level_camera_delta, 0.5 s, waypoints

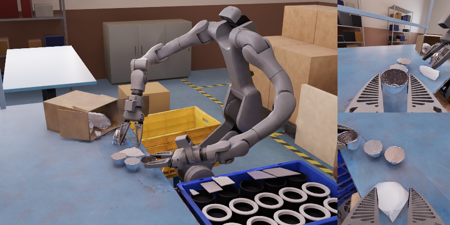R -193 804 1758, -13 86 -49, -97 0 26, 83. L -82 790 1544, -93 26 27, 26 -8 96, 71. Camera 857, 0 34 94, 100 0 0

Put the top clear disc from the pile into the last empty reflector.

R500500500500500500501 L500514500494500502495
